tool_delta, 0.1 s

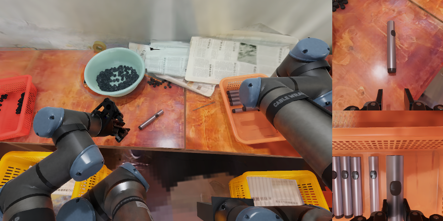R 386 625 337, 6 100 0, 10 0 -100, 23. L -181 637 251, 35 89 30, 64 0 -77, 32. Camera 750, -1 89 46, 100 2 0

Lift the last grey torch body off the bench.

R496500551500499501477 L510502556500499500499
